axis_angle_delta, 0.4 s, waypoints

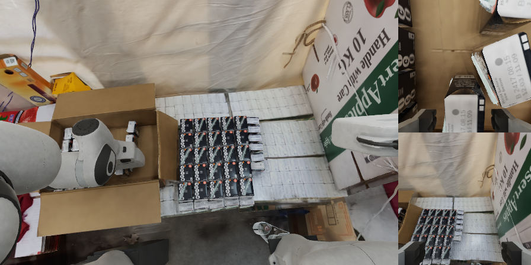R 236 -271 560, 55 0 -83, 0 -100 0, 78. L 338 285 58, -17 -1 -99, 5 -100 0, 57. Camera 111 12 859, 40 -3 -91, -9 -100 0

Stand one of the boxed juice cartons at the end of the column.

right position: -0.1 0.0 0.0; rotation: -0.06 1.00 0.02 0.1
left position: 0.0 0.0 0.0; rotation: 0.57 0.74 -0.36 0.2; gripper: 4.4
